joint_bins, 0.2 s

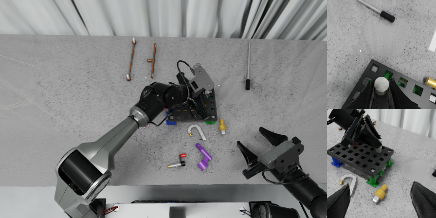R joints -13 31 -29 55 47 -71, 207 -195 162, 81 46 -38, 53 -84 10, 68. L joints -41 109 -91 -27 36 35, 374 -84 99, 38 -66 -65, -87 -49 -1, 16. Camera 61 52 740, 37 0 -93, 2 -100 0

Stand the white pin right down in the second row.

128 128 128 128 128 128 173 128 131 129 129 130 129 0
